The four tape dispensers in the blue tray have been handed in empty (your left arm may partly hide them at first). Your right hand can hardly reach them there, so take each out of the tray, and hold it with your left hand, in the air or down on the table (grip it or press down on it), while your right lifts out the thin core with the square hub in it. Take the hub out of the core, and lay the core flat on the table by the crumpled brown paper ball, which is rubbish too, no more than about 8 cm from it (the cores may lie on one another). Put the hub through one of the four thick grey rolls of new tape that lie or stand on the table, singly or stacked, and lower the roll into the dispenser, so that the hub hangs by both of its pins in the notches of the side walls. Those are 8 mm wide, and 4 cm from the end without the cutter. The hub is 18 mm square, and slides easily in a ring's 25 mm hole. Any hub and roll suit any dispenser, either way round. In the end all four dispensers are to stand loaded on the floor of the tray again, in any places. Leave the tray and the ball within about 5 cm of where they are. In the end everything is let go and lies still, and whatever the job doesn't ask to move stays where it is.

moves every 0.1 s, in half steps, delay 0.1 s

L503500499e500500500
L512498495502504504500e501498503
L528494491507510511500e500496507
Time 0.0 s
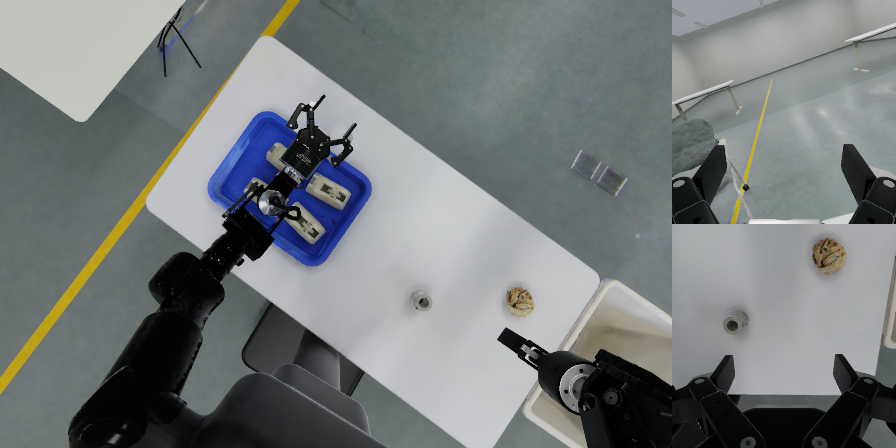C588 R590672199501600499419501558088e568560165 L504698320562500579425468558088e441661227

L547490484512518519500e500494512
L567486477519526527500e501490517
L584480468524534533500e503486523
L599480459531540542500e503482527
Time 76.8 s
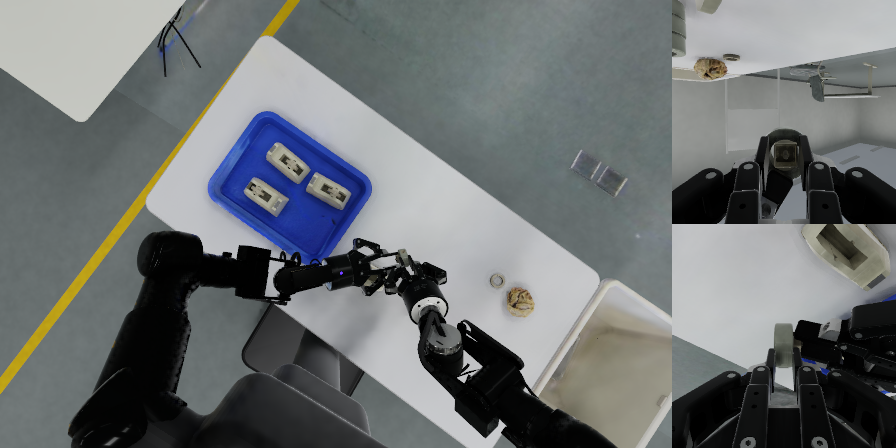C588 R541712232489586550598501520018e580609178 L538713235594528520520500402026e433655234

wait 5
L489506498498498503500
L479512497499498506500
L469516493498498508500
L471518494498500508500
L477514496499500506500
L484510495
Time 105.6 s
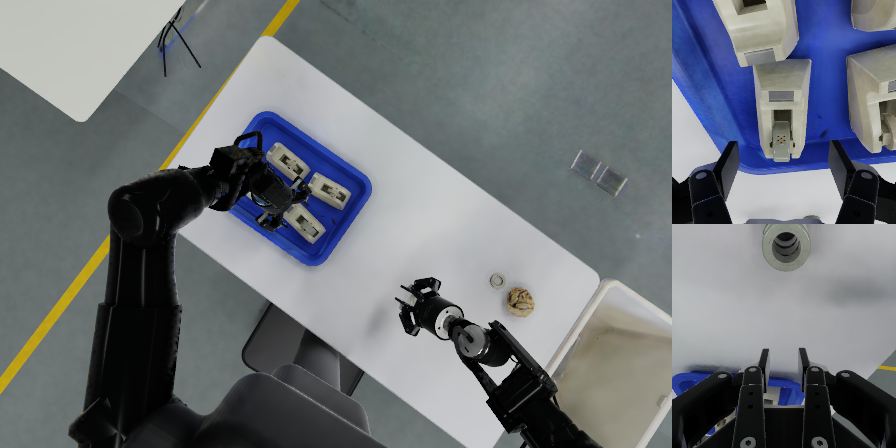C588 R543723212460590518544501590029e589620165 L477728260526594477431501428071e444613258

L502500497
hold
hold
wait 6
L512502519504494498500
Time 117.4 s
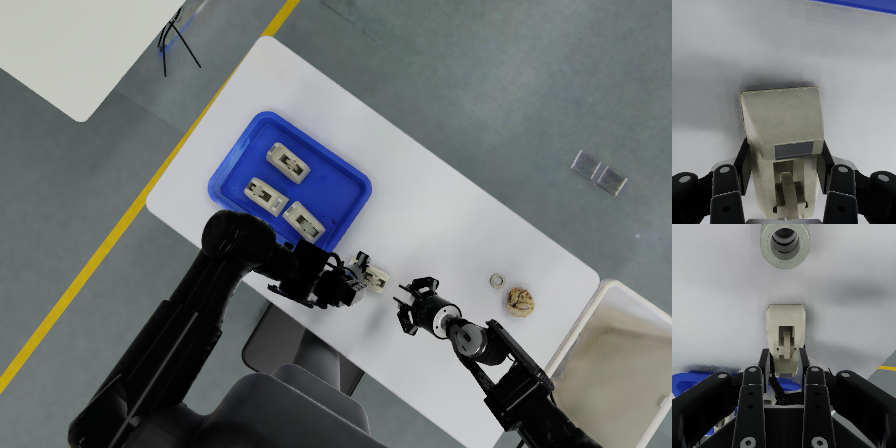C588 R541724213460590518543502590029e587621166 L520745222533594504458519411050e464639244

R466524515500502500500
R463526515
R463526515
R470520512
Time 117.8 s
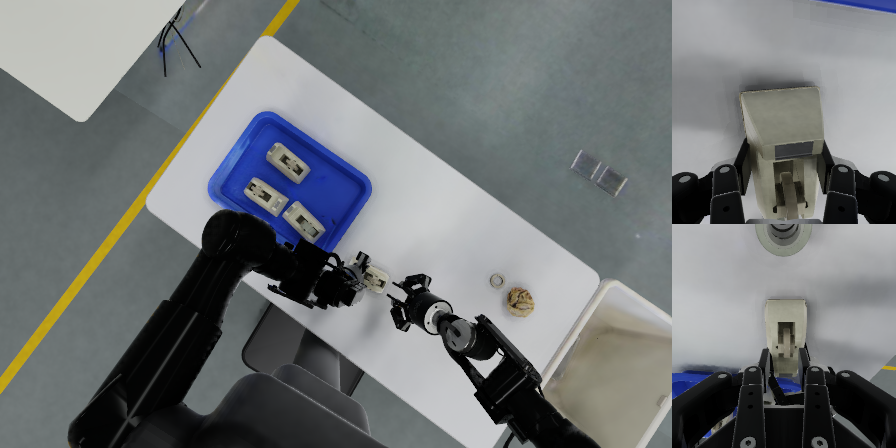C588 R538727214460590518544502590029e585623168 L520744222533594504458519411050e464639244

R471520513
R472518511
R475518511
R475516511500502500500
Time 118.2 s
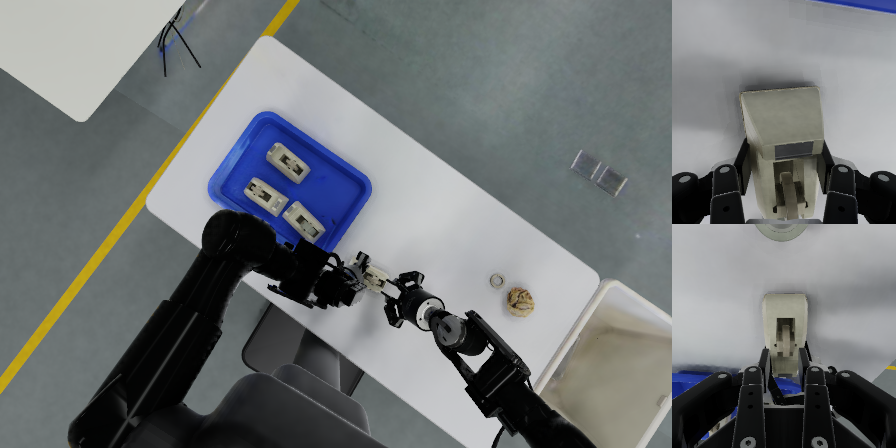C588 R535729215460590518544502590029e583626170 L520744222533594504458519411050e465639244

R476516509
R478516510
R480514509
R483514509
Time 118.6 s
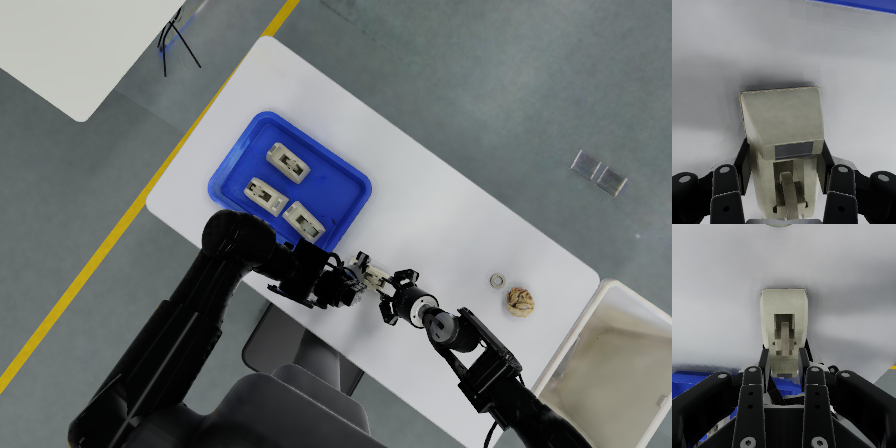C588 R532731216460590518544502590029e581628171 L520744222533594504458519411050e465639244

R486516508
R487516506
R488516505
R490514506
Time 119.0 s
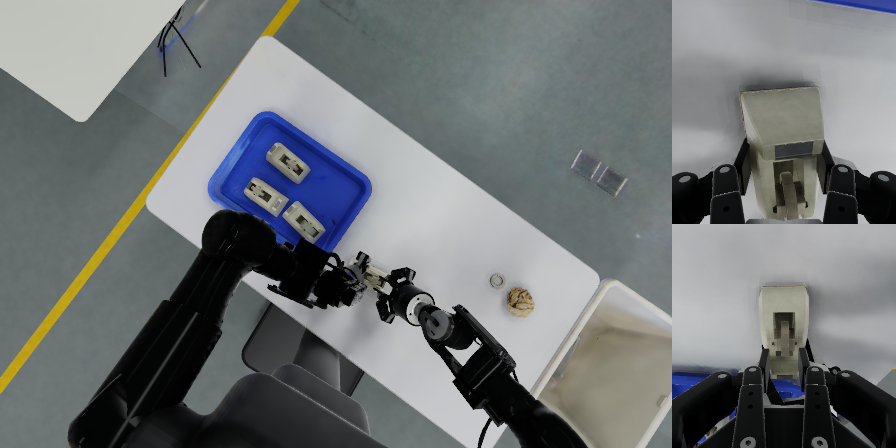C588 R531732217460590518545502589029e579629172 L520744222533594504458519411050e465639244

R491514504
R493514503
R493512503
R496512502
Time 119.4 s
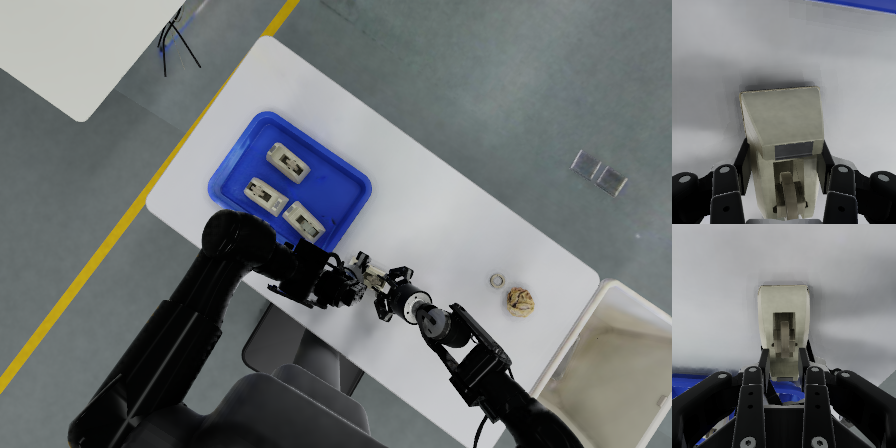C588 R530734217460590518545502589029e578631172 L520744222533594504458519411050e465639244

R496512502
R497512501
R496512500
R496510500
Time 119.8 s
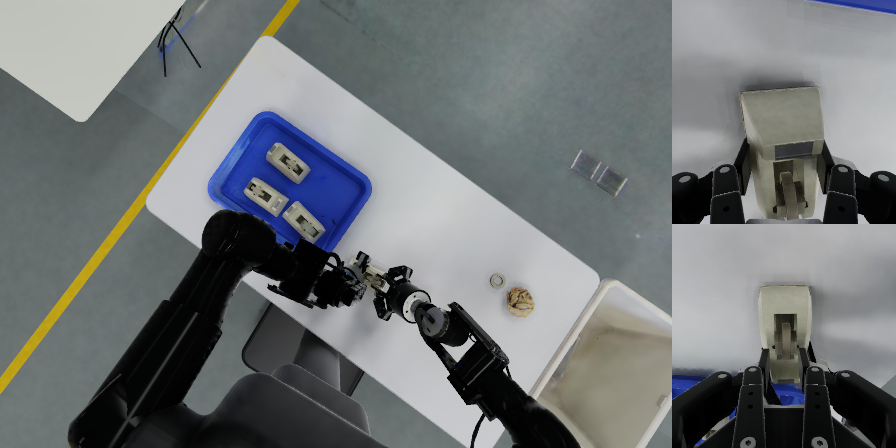C588 R530735218460590519545502589029e577631172 L521744222533594504458519411050e465639244

R497510498
R497508498e498514492
R496510500e498516492
R496508500
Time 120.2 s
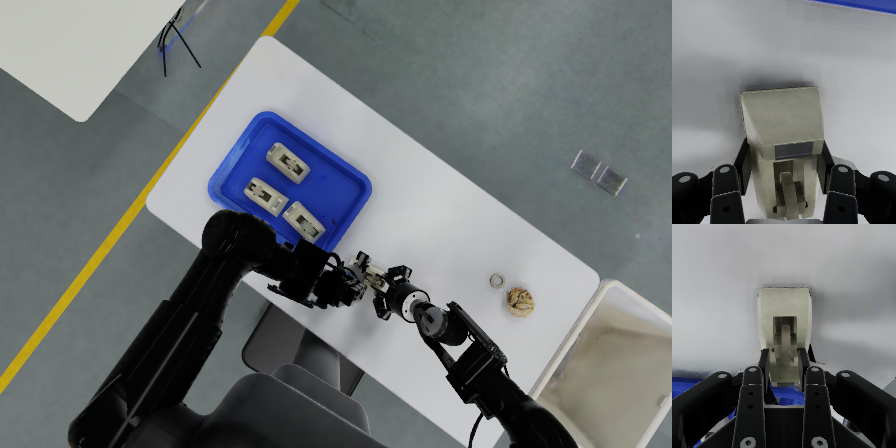C588 R529736218460590518545502589029e577633172 L521744222533594504458519411050e465639244

R497508501
R496508500
R496508500
R497506501
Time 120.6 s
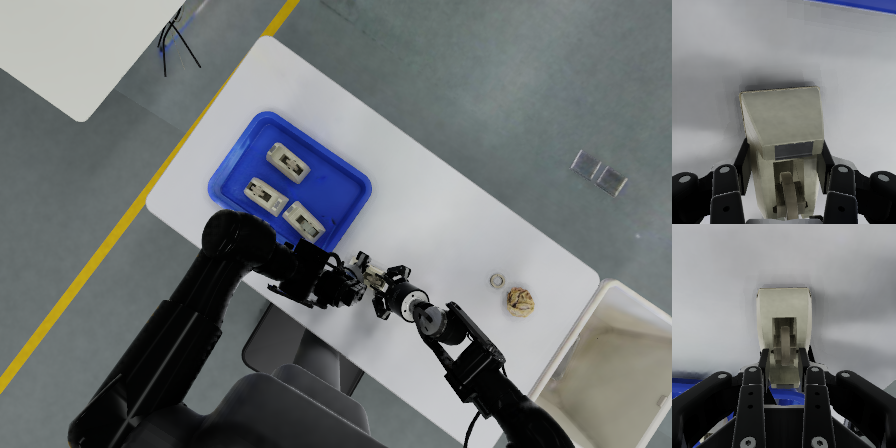C588 R529737218460590519545501589029e577634171 L521744222533594504458519411050e465639244

R497504501
R497504501
hold
R497502501499500502471
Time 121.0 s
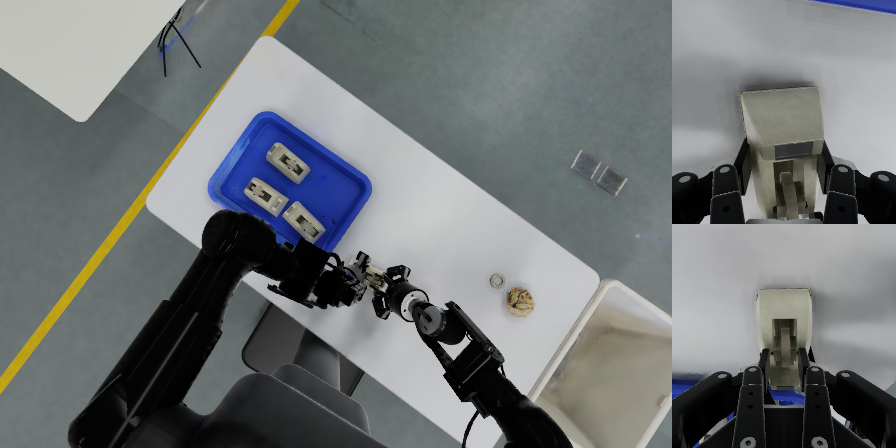C588 R529737218460590518545501589029e576634171 L520744222533594504458519411050e465639244

R497500501500500500471
R497500498499500502484
R498500499502500501494
R498500499502500501494
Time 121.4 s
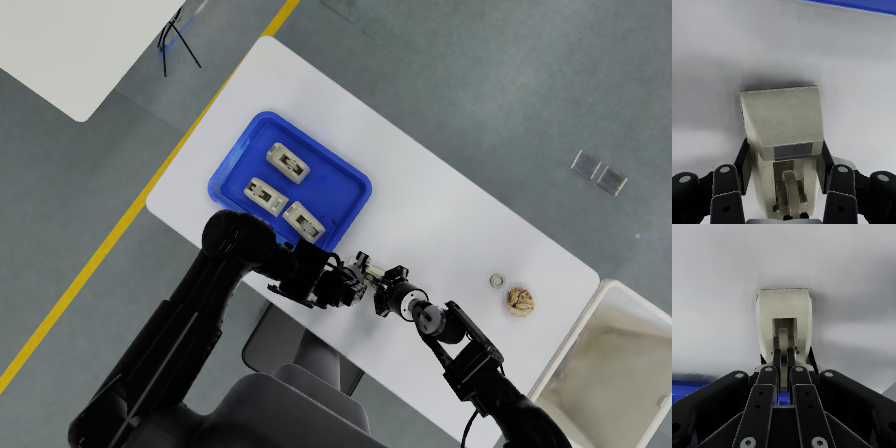C588 R529738218460590518545502589008e576635171 L520744222533594504458519411050e464639244

R498500499502500501494
hold
hold
hold
hold
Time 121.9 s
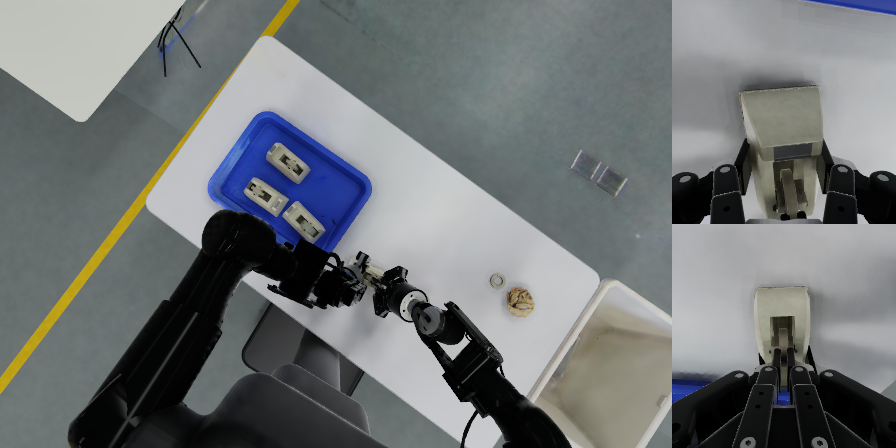C588 R529738218460590519545502589008e576635171 L520744222533594504458519411050e464639244

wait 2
R502496501
R502490501
R501486503
R503484507
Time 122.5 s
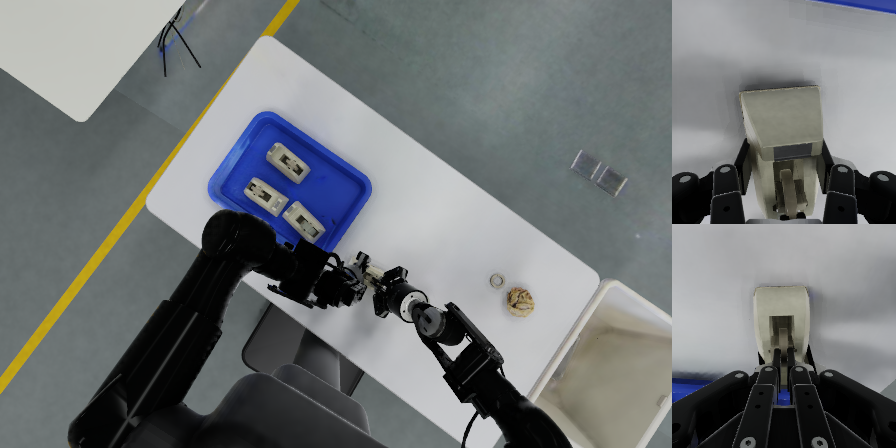C588 R528737217459589519545502589008e576635171 L520744222533594504458519411050e464639244

R506480510 Le487510499
R506480510 Le484512500
R504478509
R500476507 L496502500
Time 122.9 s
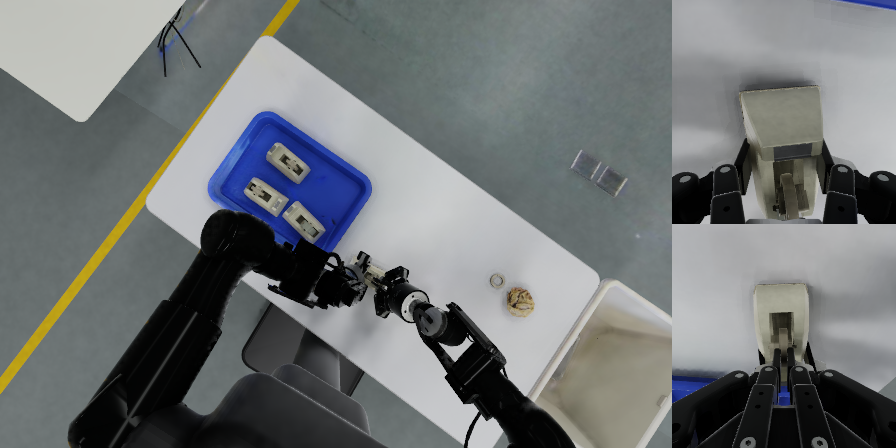C588 R529735218460589519545501589008e577633171 L521744223534594505458519411050e464640244

R501476505 L496502500
R502476504
R502470504
R502464504 Le488512497
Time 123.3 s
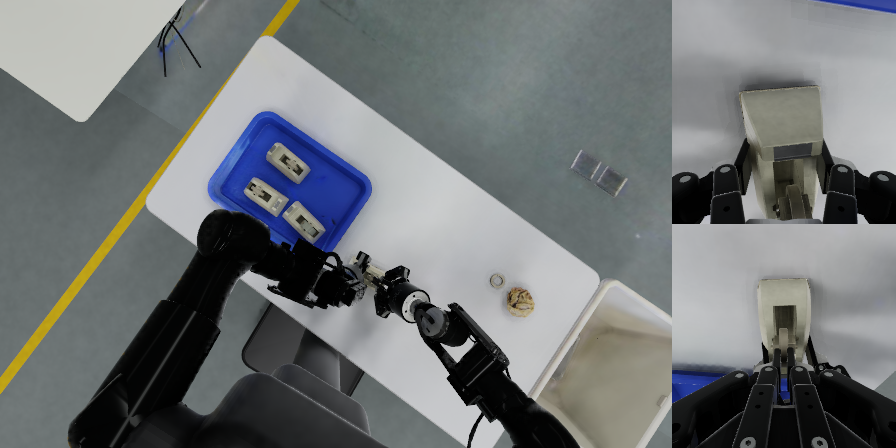C588 R529733218459589519545501589008e578632171 L521744222533594504458519411050e462641244

R506460506498506499494 Le486512496
R507458509500512500494
R512460514500522500494
R516462521502528501494
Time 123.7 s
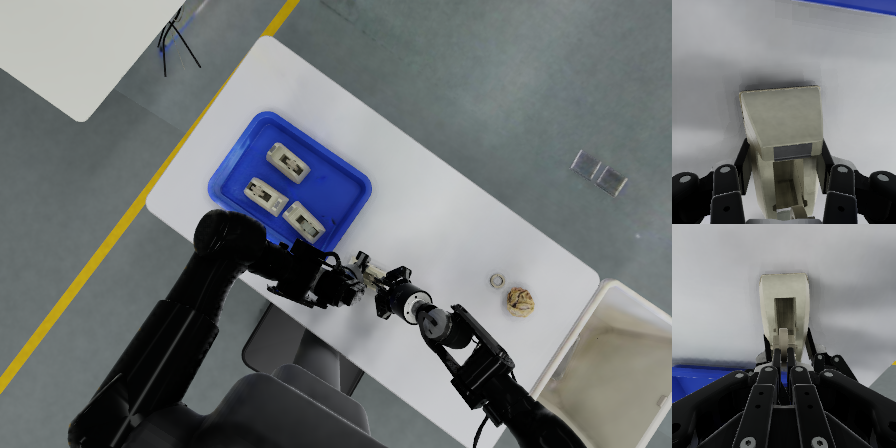C588 R529729218460589519547502588008e580630170 L520744222533594504458519411050e461642244

R517466522502530501494 L498488499500500500517
R517470522502530501494 L497476498500500500517
R517476519502530501494 L494466499500500500514
R515480514502526501494 L492462502e478488517
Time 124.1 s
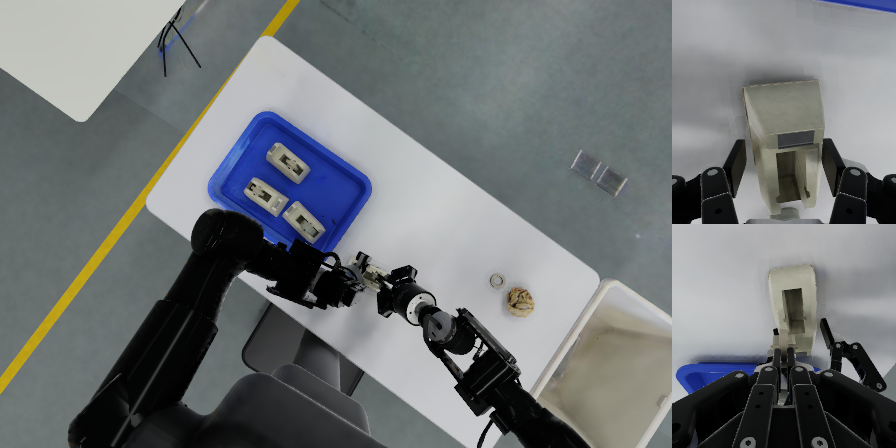C588 R531725221462589525556501583008e582629168 L520743222533594504458518411063e460642244

R515482514502526501494 L492456502e473486519
R515482514502528501494 L491454504498498499500
R515482514502528501494e509490496 L491452504
R513486513501526503494e507486500 L492458502
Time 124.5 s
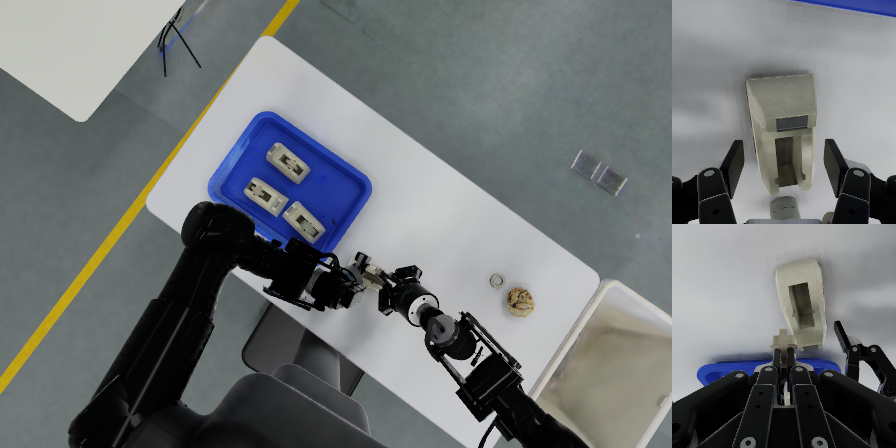C588 R532723222464589530564500576008e584629166 L519739222533594504458518411065e457640246

R517484515501528503494 L495456504498496492500
R519480518502532501494 L499454506498492485500
R518480517502528501494 L500460507498492485500
R520478521502534501494 L507462511495486474464
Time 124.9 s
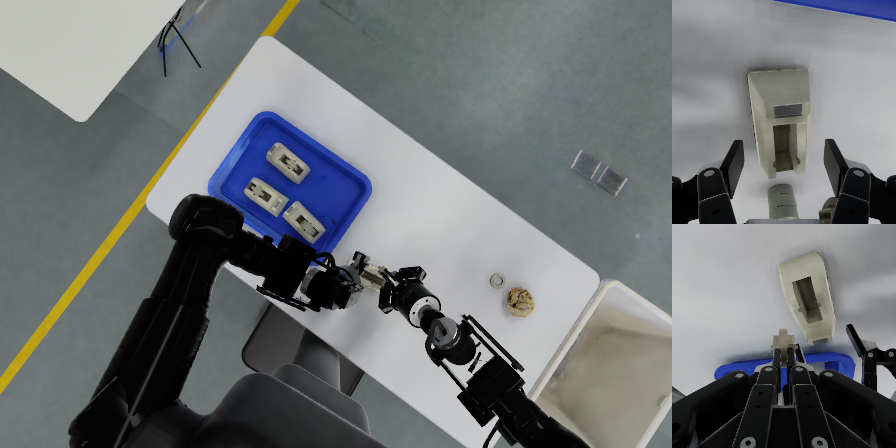C588 R533722224467588534573501569008e585628166 L519734222536593503460518410065e453639248

R522476522502536501494e507488500 L512466512490482466464
R524476522501542503494e506488501 L517468515486478457475
R526474523501544503494 L519468518486474450493
R529470526503546502494 L523468520483472446500
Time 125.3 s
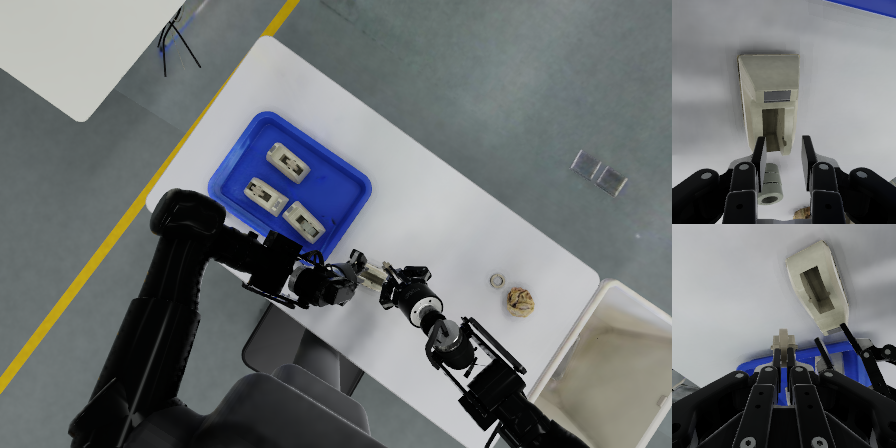C588 R535719226471587539582501558008e586628165 L520729224547588503468520407030e446639249

R529470526503548502494 L523468520483470443500
R527466530503548502494e502492504 L524468522483468443500
R526470527502550504494e499492506 L523468523482468440500
R527470525502550504494 L524470526482468440500
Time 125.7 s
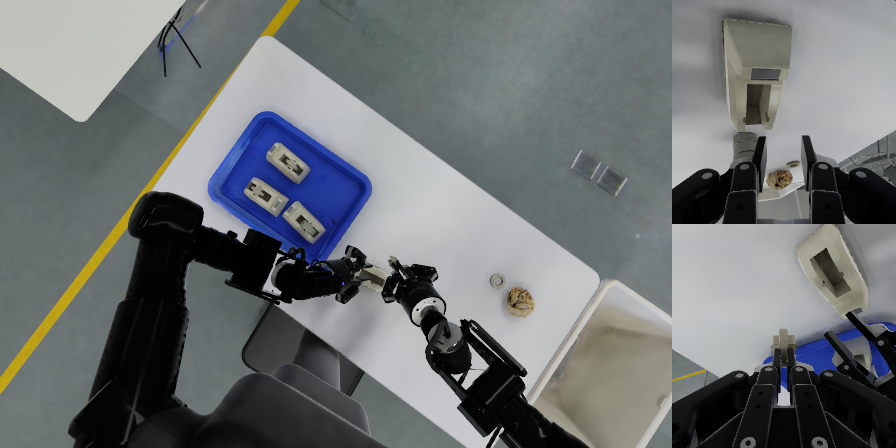C588 R538716229478586545591501542008e586627165 L523726226565576504483519403030e438641248

R528468528503550502494 L521470527482468440500
R520474521503538502494 L521470527482468440500
R513480517502526501494e496486514 L520470526483470443500e477536468
R507488509500516500494e497482517 L516476521485474454500e489528475
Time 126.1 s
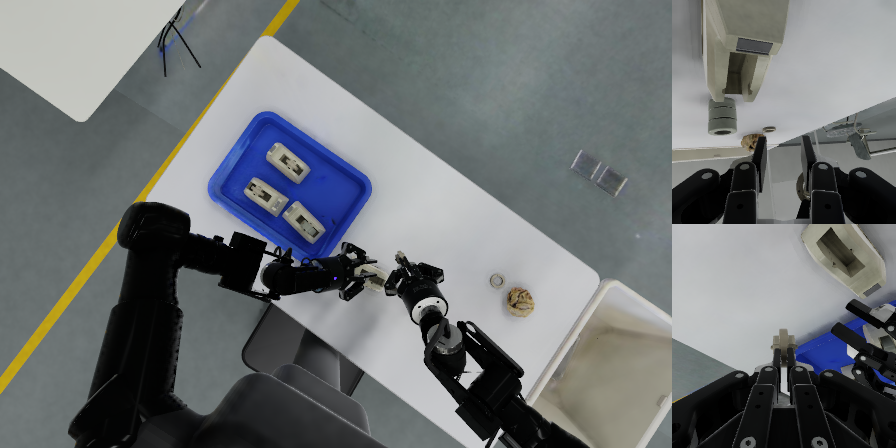C588 R540713231486586550597501525008e586627165 L526722229580560508499515401030e432645245

R503492507500510500494 L514478520488476458500
R501496503 L513480513489478461500
R499496502 L513482513487480462500
L511486509490484471500
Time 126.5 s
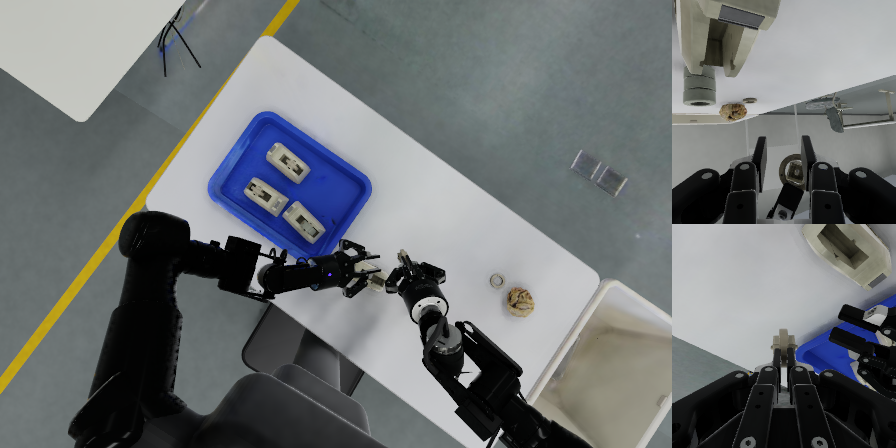C588 R541712232489586550598501519008e586625166 L528719232588545513510509401030e430648241

L512486507491486476500
Re498484511 L513486505493490480500
Re498484511 L513488505494490483500
L515488506495492485500
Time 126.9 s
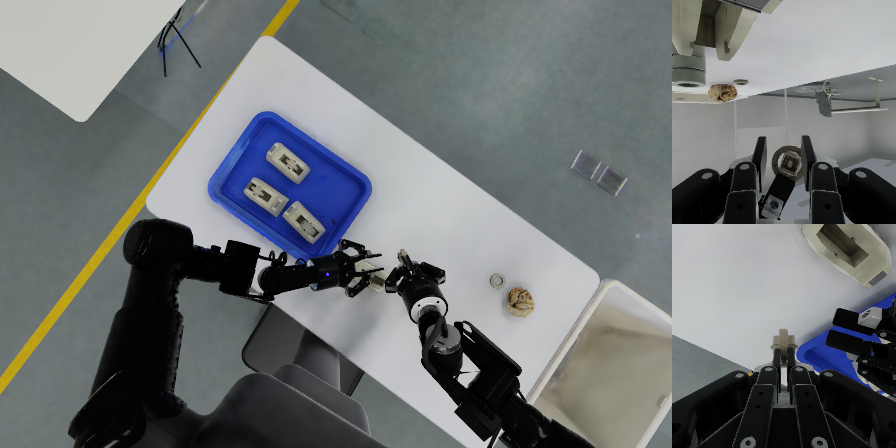C588 R541711232490586551598501518008e585624167 L529717233592537517516505401030e430651239

L516490505495492485500
L514492504495494488500e500518481
L512492503496494491500e499516483
L512494500497496493500
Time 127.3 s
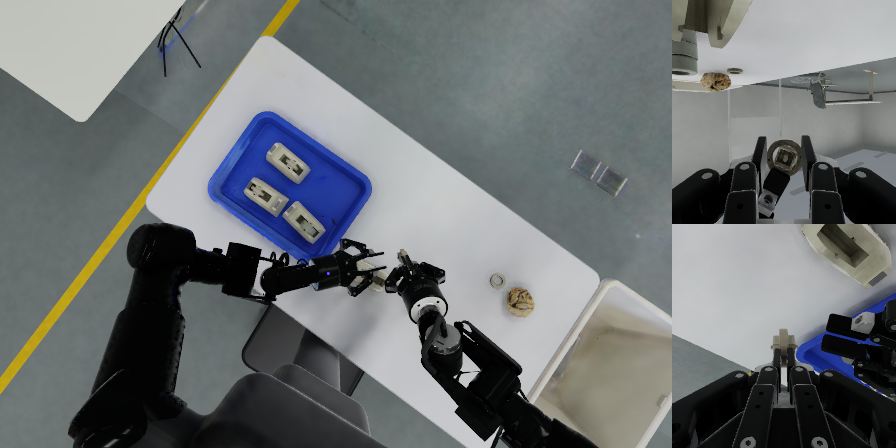C588 R541711232489586551598501519008e585623169 L531716234593532519519503402030e431652237

Re498488508 L512494500498498496500
Re498488508 L511494497
L511496497
L511498497
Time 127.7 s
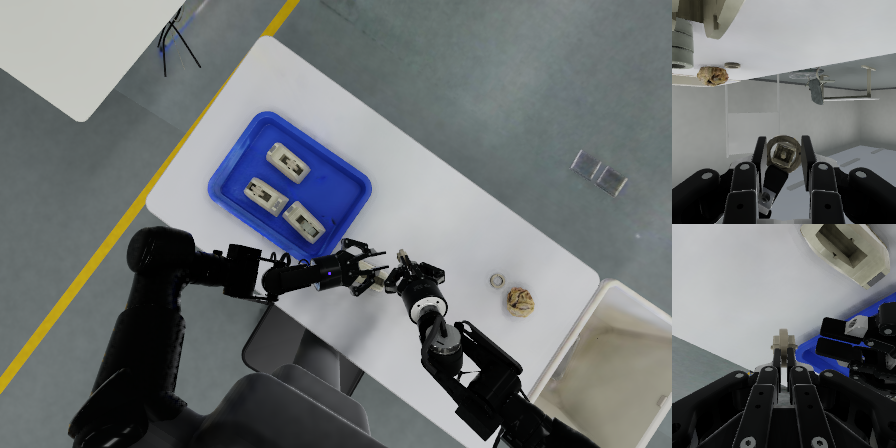C588 R541711232489586550598501519008e585622169 L532715235593530520520502402030e430653236

L509496496497498498500
L509496496
L511496497
Re497486510 L509496496
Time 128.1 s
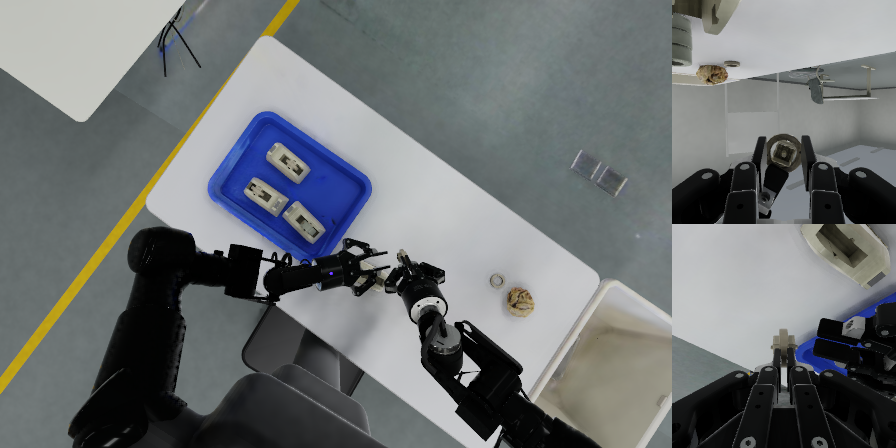C588 R541711232489586550598501519008e585621170 L533714235593530520521501402030e431654236

Re496484511 L511496497
L510496499
L510496499e503506495
L510496499e501506494
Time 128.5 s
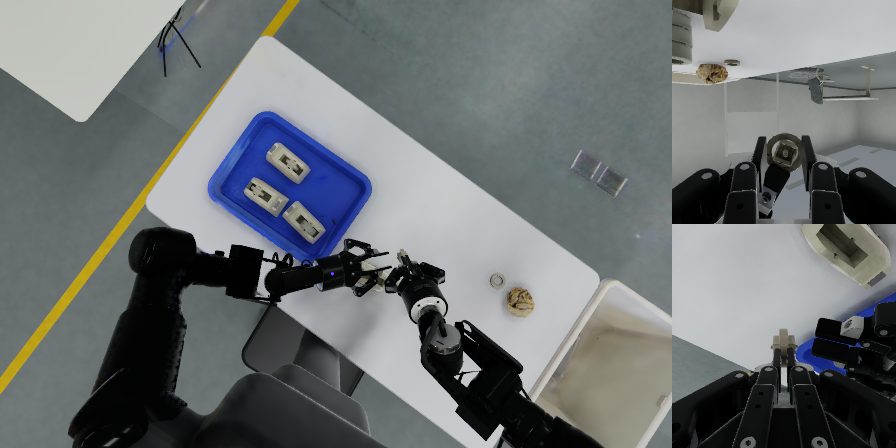C588 R541711232489586551598501519008e584620171 L533714235593530520521501402030e431654236

L508496498
L506498494
L506500494
L504500493
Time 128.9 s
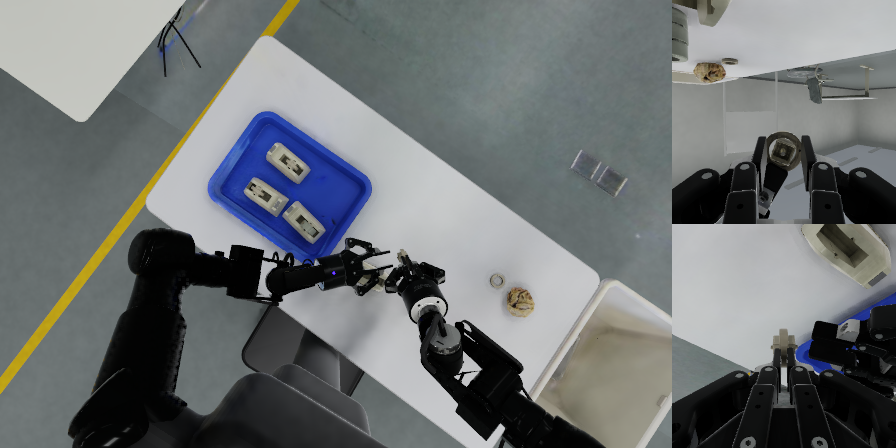C588 R541711232489586551598501519008e584619171 L534713235593530521521501402030e431654235

L503500495
L502500497
hold
hold
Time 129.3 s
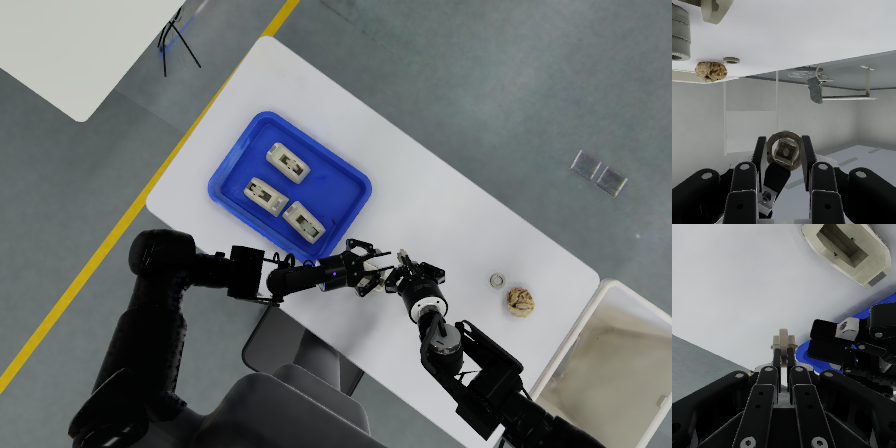C588 R541711232489586551598501519008e584619171 L534713235593530520521500402030e431654235

hold
hold
hold
hold
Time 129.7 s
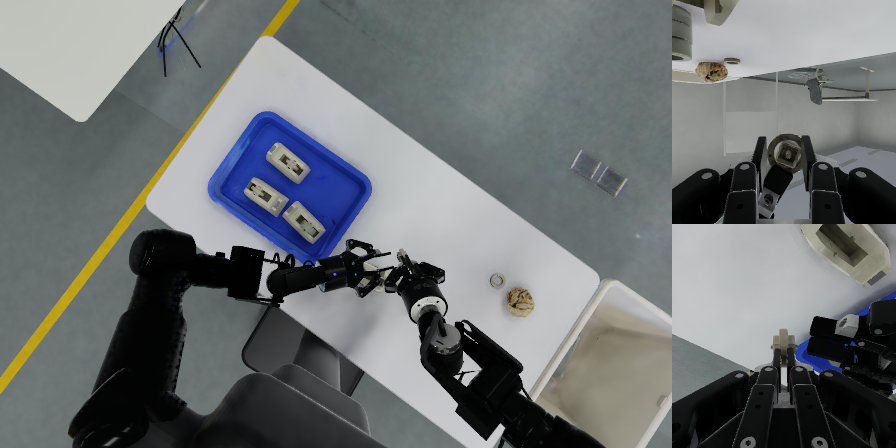C588 R541711232489586551598501519008e584619171 L534714234593530520521500402030e431654235

hold
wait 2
R502500501494500499505 L502500504509500501500
R501500503489500498500 L506500506518500501500
R500500504485500498500 L510500506526500504500
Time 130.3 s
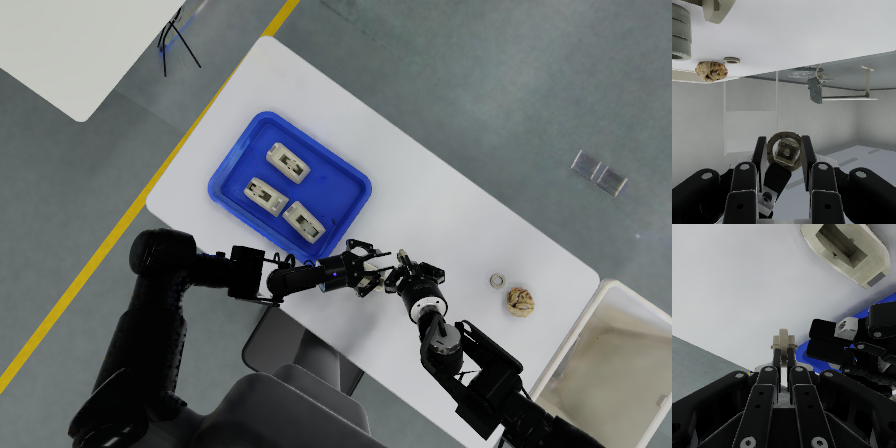C588 R541712232489586550598501519008e584619171 L535713234593529521521501402030e431654235

R498496508485498498500 L510502506526500504500
R495496509479498497500e473468538 L509502505520500505500
R495496509474498496500e465460547 L505502503514500504500
R494496506479498497500 L503502502508500502500
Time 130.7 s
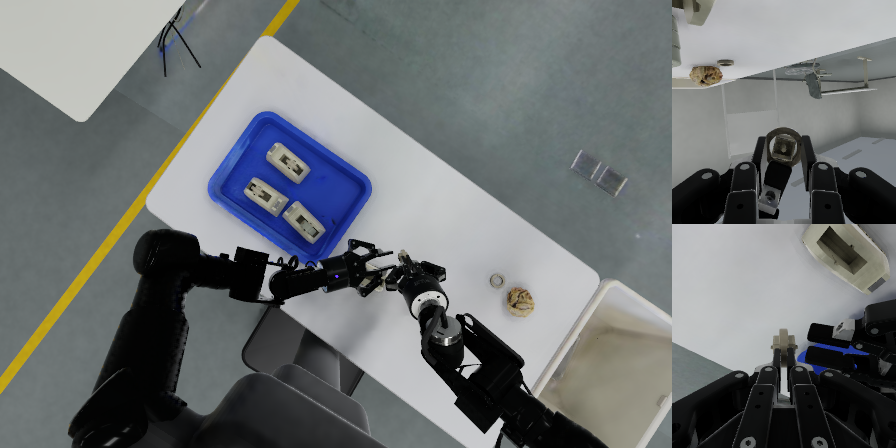C588 R541712232490589544598502519008e583618174 L536713235593528523521510403030e432655235

R495496504483500497500
R495496504489500498500 L504502500506500501500
R496496502494500499500 L506502501506500501500
R496496502 L507502504508500502500e516496507
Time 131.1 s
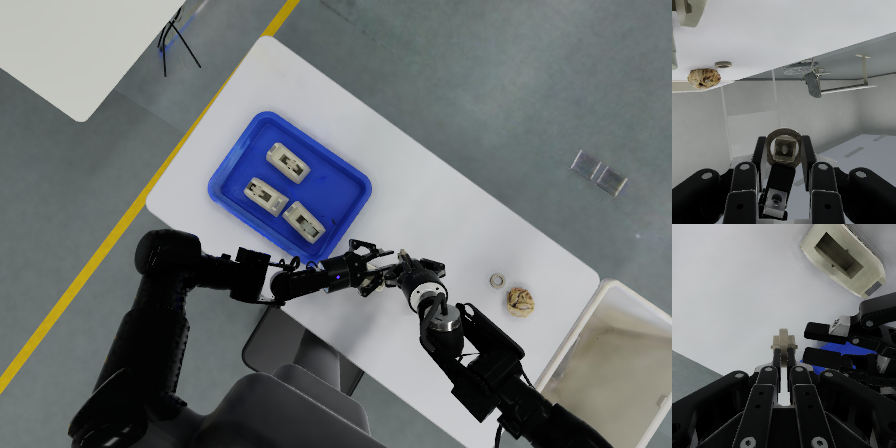C588 R541711233491592538598502518008e580614177 L536713235593528524521513403030e433655235

R496496502e488478516 L507502504508502502500e518496508
R496498502e488476516 L507502504508502502500
L507502504508500502500
L508502502506500501500
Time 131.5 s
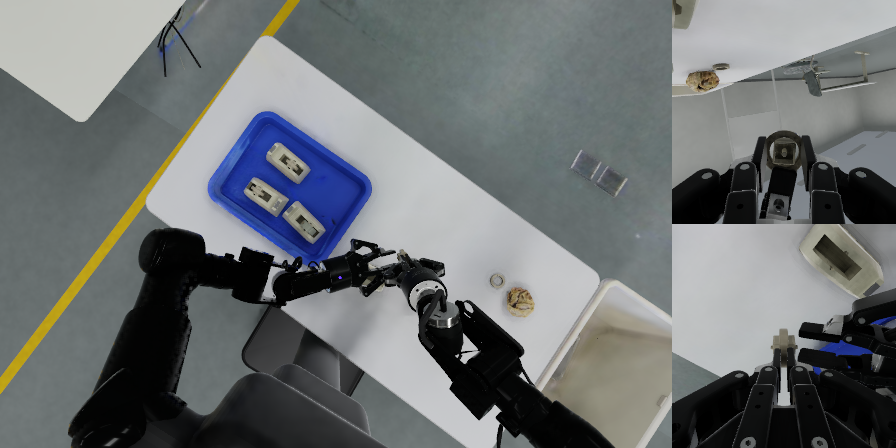C588 R541711233492593536598502519008e578612179 L537713235593528525521517404030e435655235

L506502501
L506502501
L506502501
Re498490503 L506502501
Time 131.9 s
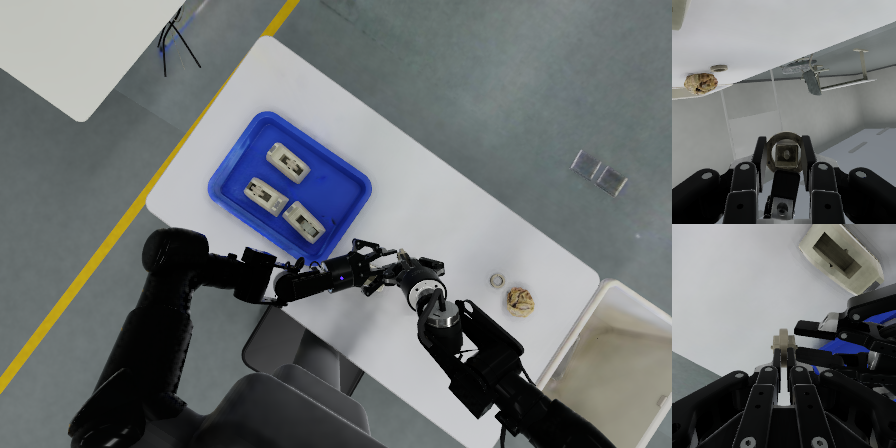C588 R541711233492593536598501519008e578611180 L538713236593528525521519404030e436655235

Re497490505 L506502501
L508502502
L508502502
L505502503
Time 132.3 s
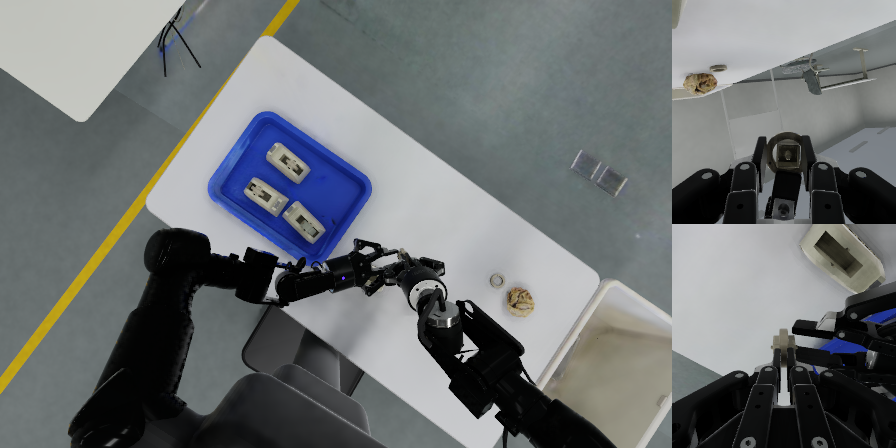C588 R541711233492593537598501519008e577610181 L539713236593528525520520404030e436655235

hold
hold
hold
L500500500500500500495
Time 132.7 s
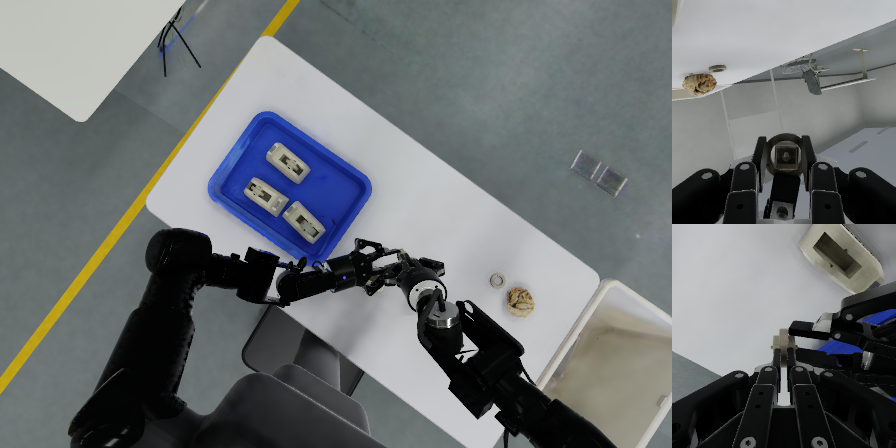C588 R541711233492593536598502519008e577610181 L539713236593528525520520404030e437655235

L500500500500500500495
L500500500500500500490e506496506
L500500500500500500490e506496506
L500500500500500500490
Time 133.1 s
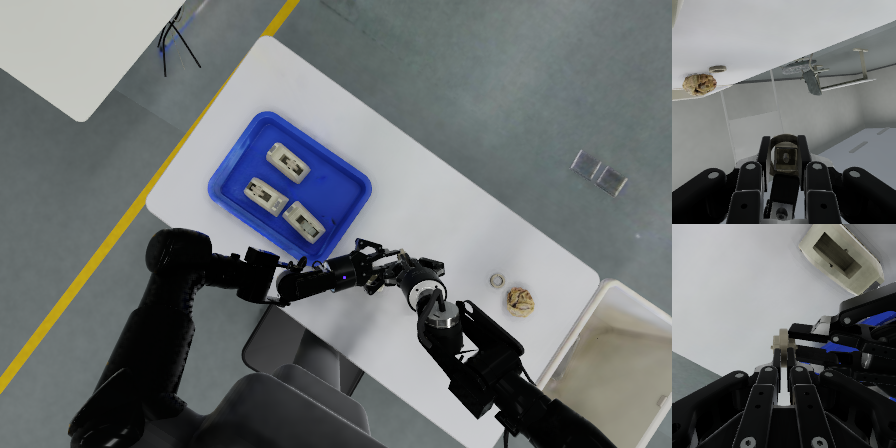C588 R541711233492593536598502519008e577609181 L539714236593528525520520404022e437655235

L500500500500500500490
L501500498500500500492
L501500498500500500492
L501500498500500500495
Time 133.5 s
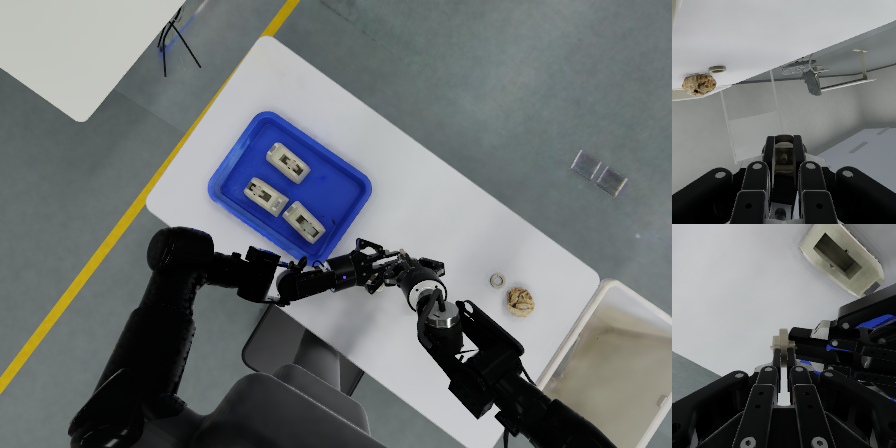C588 R541711233492593536598501519008e577610181 L539714236593528526521519404017e438654236

L499500497500500500505
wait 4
L495500497
L489500496
L480500495
